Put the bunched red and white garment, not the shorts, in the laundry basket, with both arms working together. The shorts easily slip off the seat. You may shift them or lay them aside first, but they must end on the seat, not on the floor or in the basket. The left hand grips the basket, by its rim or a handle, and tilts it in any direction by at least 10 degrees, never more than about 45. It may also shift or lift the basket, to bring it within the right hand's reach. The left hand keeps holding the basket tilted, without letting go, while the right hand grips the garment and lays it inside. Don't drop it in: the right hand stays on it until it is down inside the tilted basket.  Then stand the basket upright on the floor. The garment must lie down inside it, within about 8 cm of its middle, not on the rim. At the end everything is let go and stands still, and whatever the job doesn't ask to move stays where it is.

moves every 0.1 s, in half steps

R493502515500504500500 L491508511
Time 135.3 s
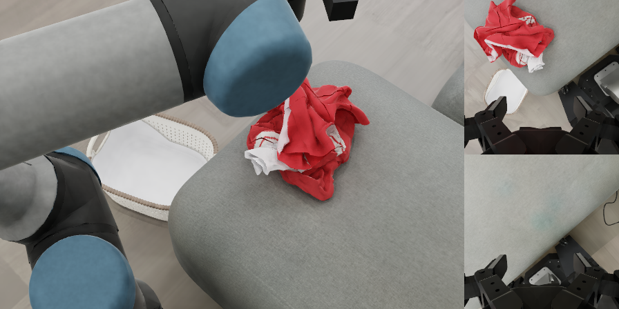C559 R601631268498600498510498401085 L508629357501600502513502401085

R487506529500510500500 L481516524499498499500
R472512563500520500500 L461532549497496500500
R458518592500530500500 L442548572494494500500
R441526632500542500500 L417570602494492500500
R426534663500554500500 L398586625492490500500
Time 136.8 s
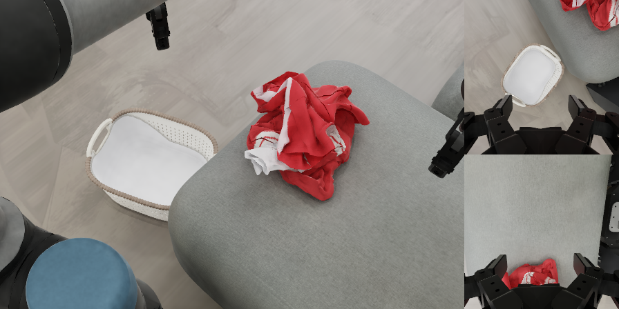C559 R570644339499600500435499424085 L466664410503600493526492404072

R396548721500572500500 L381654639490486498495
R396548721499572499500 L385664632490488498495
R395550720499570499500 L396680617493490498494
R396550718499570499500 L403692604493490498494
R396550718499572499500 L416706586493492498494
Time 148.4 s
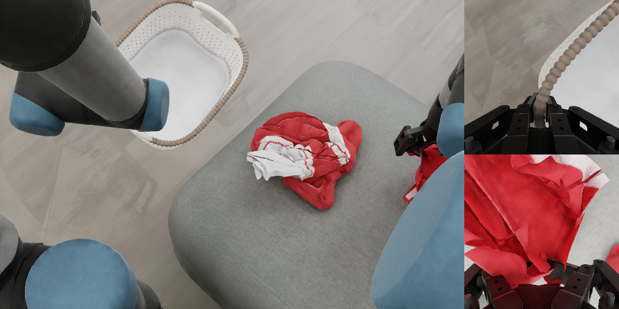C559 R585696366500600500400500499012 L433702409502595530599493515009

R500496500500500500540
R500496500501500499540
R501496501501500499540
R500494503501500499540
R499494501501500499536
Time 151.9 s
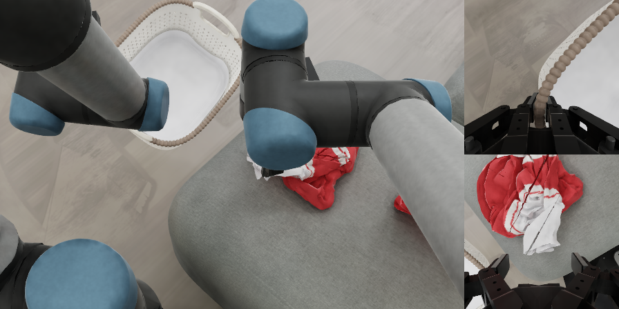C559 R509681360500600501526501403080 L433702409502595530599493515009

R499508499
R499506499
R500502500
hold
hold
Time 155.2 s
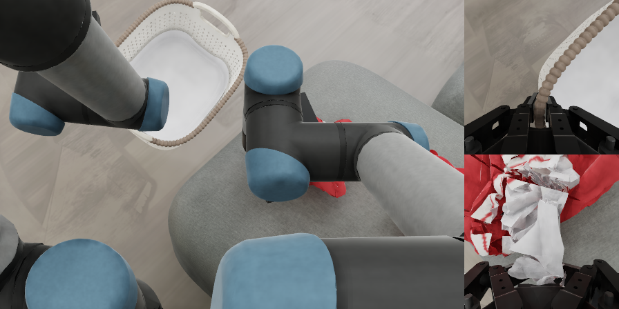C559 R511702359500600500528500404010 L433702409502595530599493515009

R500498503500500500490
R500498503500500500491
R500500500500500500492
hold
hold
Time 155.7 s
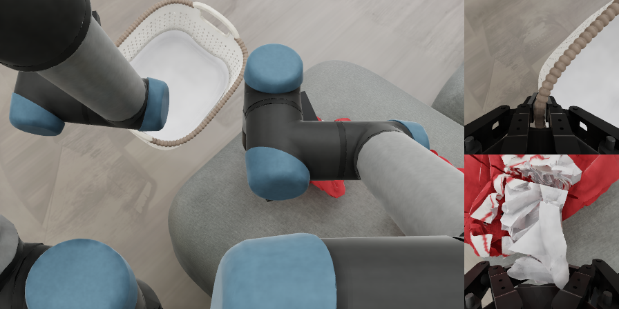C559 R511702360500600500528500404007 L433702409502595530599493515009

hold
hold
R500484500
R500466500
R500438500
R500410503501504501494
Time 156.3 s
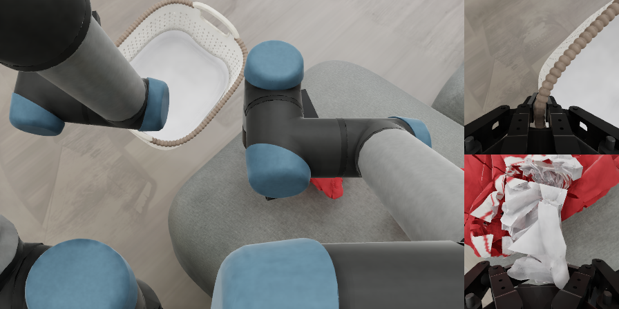C559 R511699359500600499528499404006 L433702409502595530599493515009

R500380508501514501494
R500358511501526501494
R498346516501534501494
R500340517503540500494
R500360517501536499494
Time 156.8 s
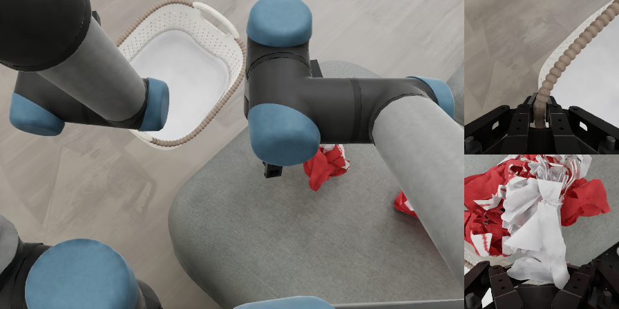C559 R511680361500600499515499401006 L433702409502595530599493515009

R500380514501532499494
R500414508501522499494
R500442506503514500494
R497464503501506501494
R499478501
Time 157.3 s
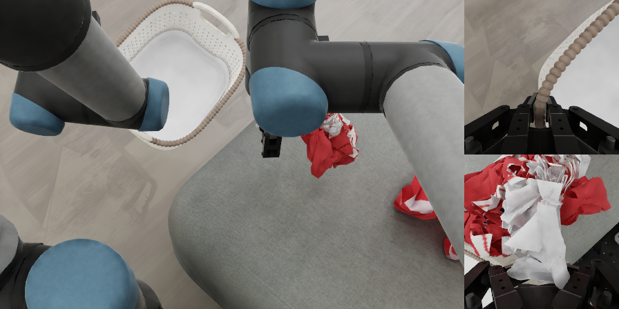C559 R511669362500600499504499400006 L433702409502595530599493515009

R499484501
R499486501
R499488501
R500492500
R500496500
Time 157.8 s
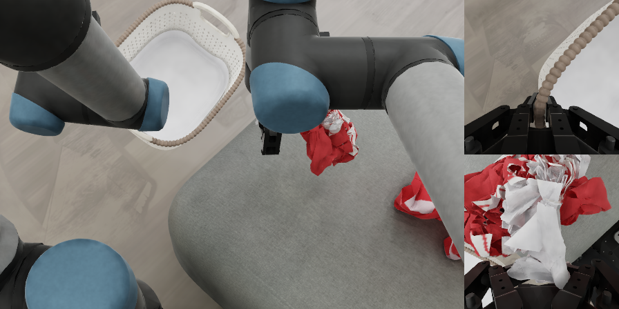C559 R511667362499600500504500400005 L433702409502595530599493515009

hold
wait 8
R496502510500512500495
R490500518500522503495
R478498541498544507495
R465494559500564511495
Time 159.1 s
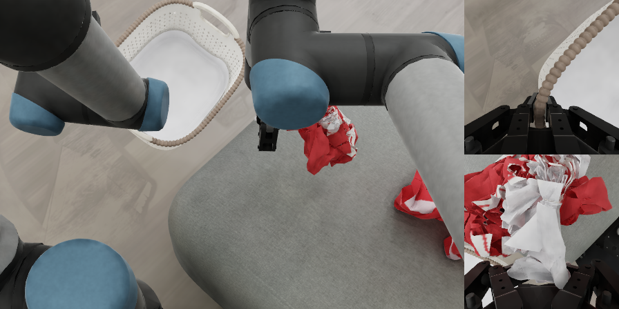C559 R510667365498600500495500400005 L433702409502595530599493515009

R450490581498588516495
R440488599500608520495
R433486612498620521495
R427486620498628524495
R424486623498632524495
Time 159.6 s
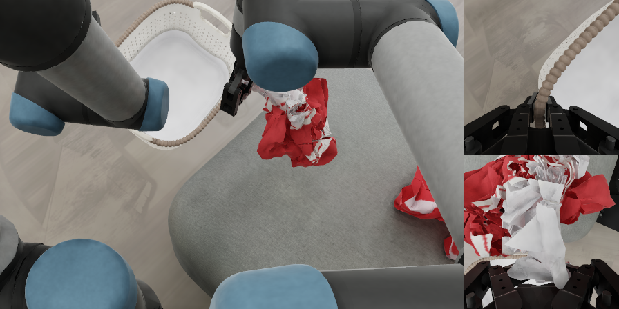C559 R502665379490599504444497418005 L433702409502595530599493515009

R422486624497634525495
R424486626497636525495
R424486626498636527495
R424486626499636525495
R424486626499636525495
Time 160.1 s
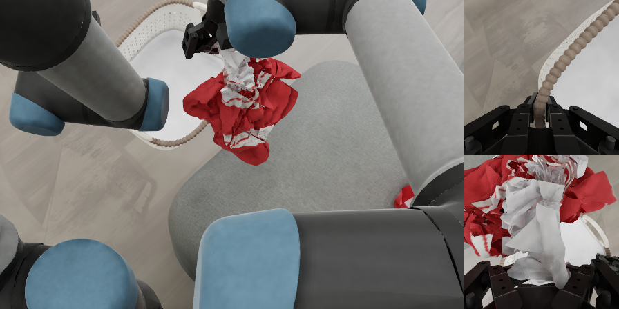C559 R492663396483598512406488468005 L433702409502595530599493515009

R424488626499636525495
R425490624499636525495
R430512617500622523496
R434530610498610521496
R441572595498578516496
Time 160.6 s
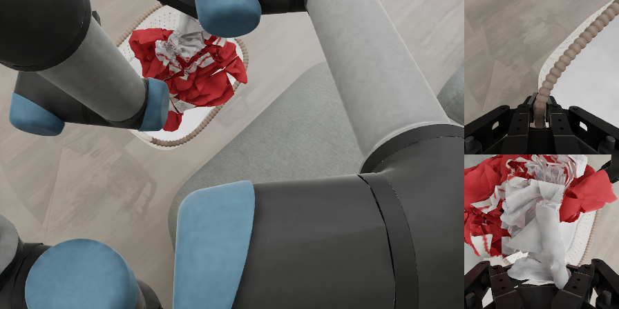C559 R481663416484596525411475539005 L433702409502595530599493515009

R449606582498550510496
R458636568500528506496
R463654560500514503496
R473656553501506501496
R481652549
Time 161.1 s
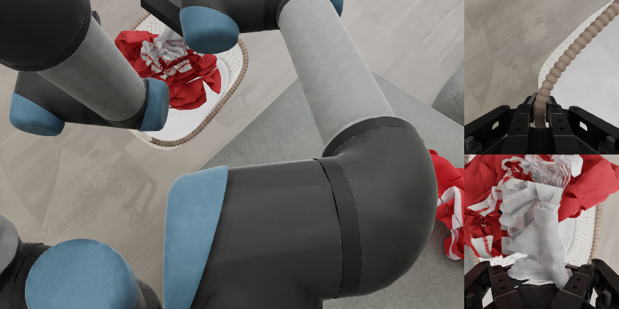C559 R476682427485595527420472553005 L433702409502595530599493515009

R491644545
R498636544
R505626543
R509620541
R511604537
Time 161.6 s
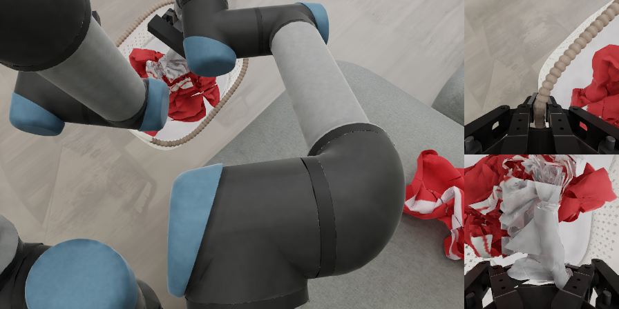C559 R476701434485595527420472553005 L433702409502595530599493515009

R509590533
R509576527
R509568524
R508550517
R505536511
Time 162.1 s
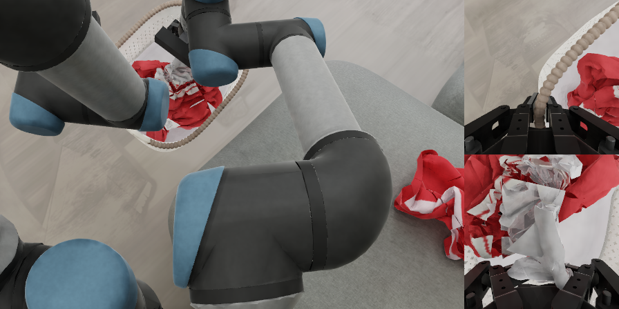C559 R477711437485595528420472553005 L433702409502595530599493515009

R504522507
R501514504
R501510501
R501506501
R500504500
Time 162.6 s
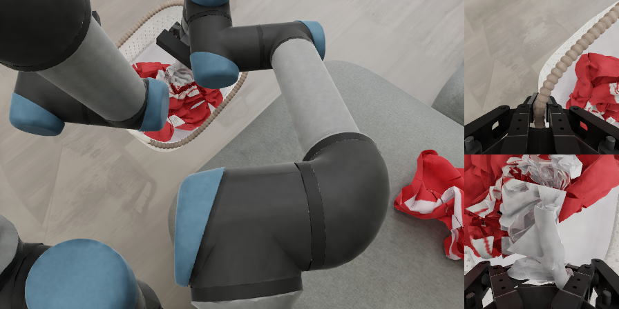C559 R477714438485595528420472553005 L433702409502595530599493515009

hold
hold
hold
hold
hold
R500498500500500500540
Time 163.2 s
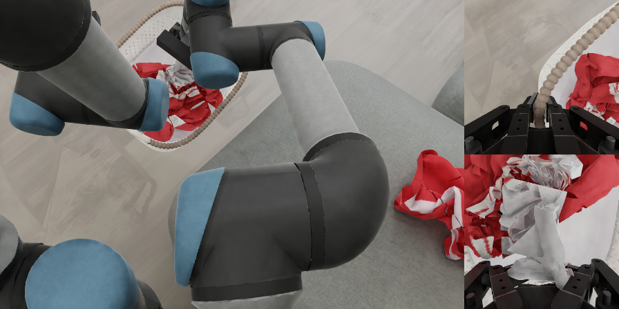C559 R477714438485595527420472553004 L433702409502595530599493515009

R500498500500500500540
R500496500500500500540
R501496499500500500540
R501496499500500500540
R500494500500500500540
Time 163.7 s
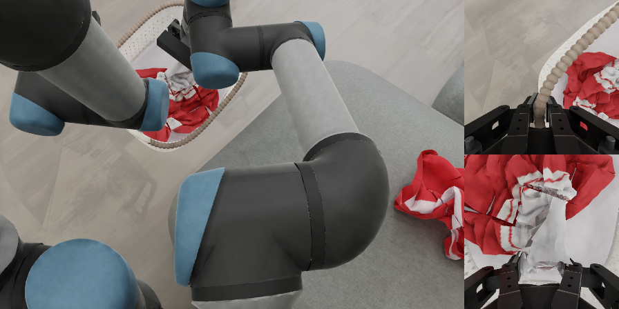C559 R477714438485595527420472553043 L433702409502595530599493515009

R500492500500500500532
R500492500500500500531
R502474496500500500522
R506458492500500500509
R512424480
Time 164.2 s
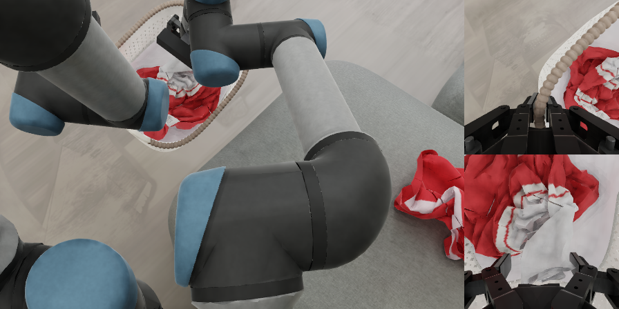C559 R478712438485595527420472553075 L433702409502595530599493515009

R516396471
R521368464
R524350458
R534342454 L493508507499506501491
R543340453 L486518514496512501491
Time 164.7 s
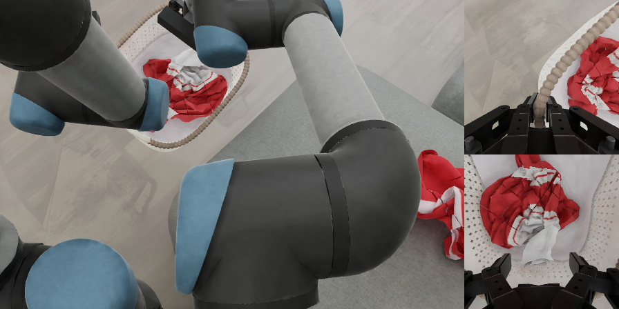C559 R481693432485595527420472553075 L433702409502595530599493514009

R582360455493500496500 L468540528493528501491
R617382457486498491500 L455558540489540503491
R659418464479498487505 L439580555486554503491
R689446469473496484505 L429598568483566502491
R710466473471496484507 L429612576480574502491
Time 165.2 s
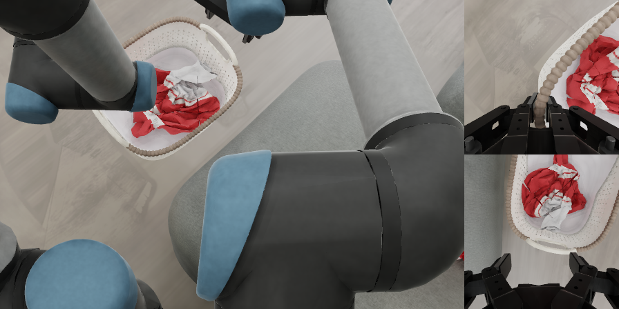C559 R497677427489597521419479554075 L427709414506597525600495496009

R720476478469496482507 L433624581479580501491
R711482480471496484506 L444632584477584502491
R698484482473496484500 L457638585477588502491
R663494485476496487500 L474640586477590502491
R630500489480498488500 L488642583476592504491
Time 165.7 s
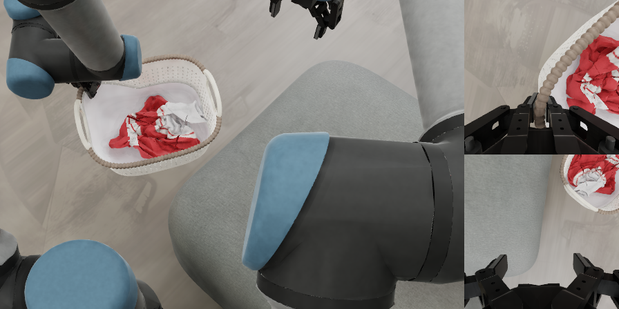C559 R528673424497600506416494555084 L419728427512599510589494455009

R586504492487498493500 L510642582474594502491
R552508497490500496500 L528642578474594502491
R528510498 L541634569474594502491
R514512500 L548626559474592502491
R506512500 L544622546482570501491
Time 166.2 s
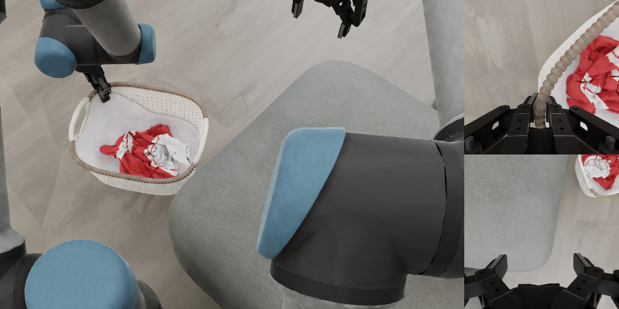C559 R538672423500600500416500554085 L422750440510599490554486417009

R504512502 L537620533487548501491
R501512501 L528610520493528501491
R501508501 L518600510496514501491
R499506501 L511582503497506500491
L506566500
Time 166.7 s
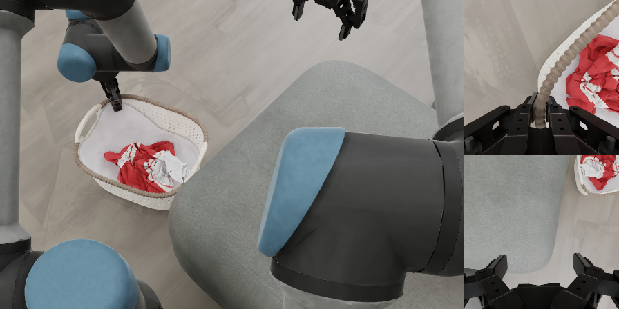C559 R539674423500600499416500554085 L426765444507599485541483410009

L504554499
L503548497
L503536497
L501526499
L501516499
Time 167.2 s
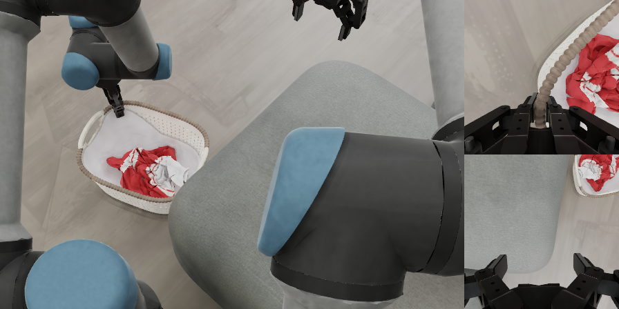C559 R539674423500600499416500554085 L426771444507599485541483410009

L501510499
L503508497
L502506496
L502506496
L500504497
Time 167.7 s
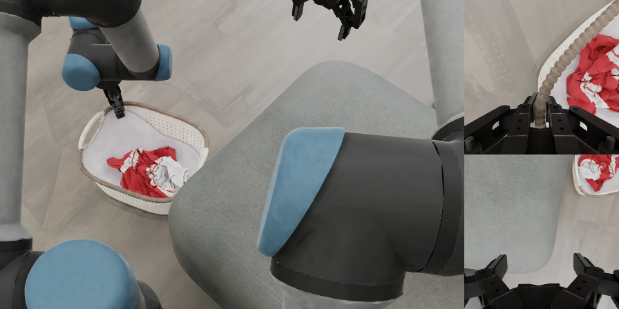C559 R539674423500600499416500554085 L426772444507599484541483410009

hold
hold
hold
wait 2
L500498500500500500540
L500498500499500501540
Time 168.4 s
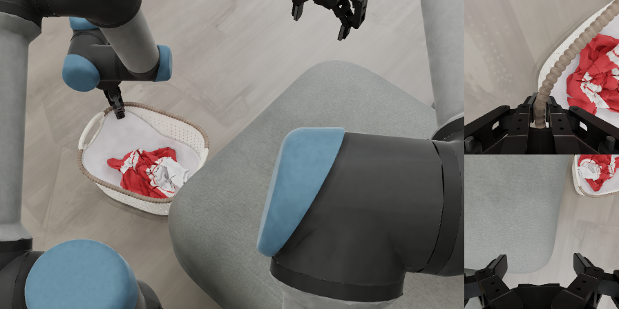C559 R539674423500600499416500554085 L426772444507598484541483410009

L500498500500500500540
L500498500500500500540
L500484503500500500535
L498470507500500500520
L497440511500500500507
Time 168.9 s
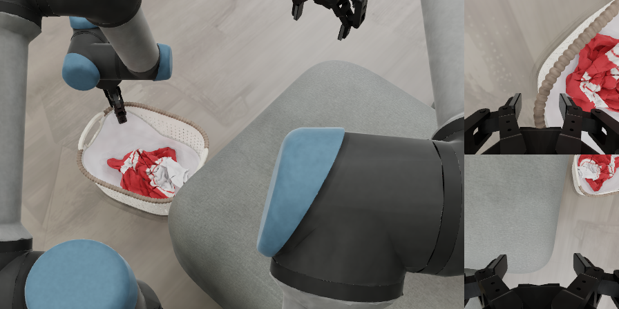C559 R539673423500600500416500554085 L426772444507598484540482410049

L494416514500500500506
L491384520
L488360522
L487354524
L487356524
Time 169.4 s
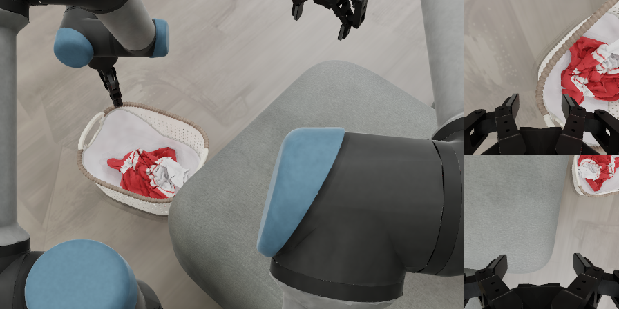C559 R539673423500600500416500554085 L426757446507598483540482410055

L488378520
L490400515
L491430511
L491454508
L493472507
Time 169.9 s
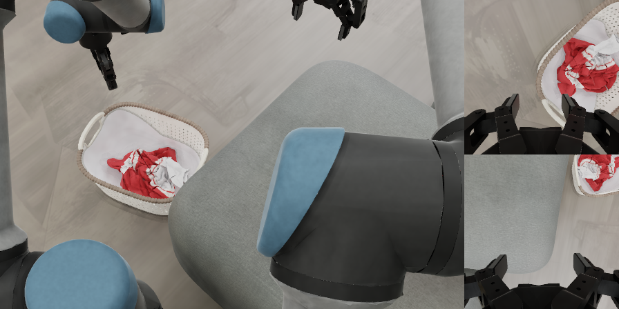C559 R539673423500600500416500554085 L425742448507598483540482410055

L494482506
L496490504
L497496503
hold
hold
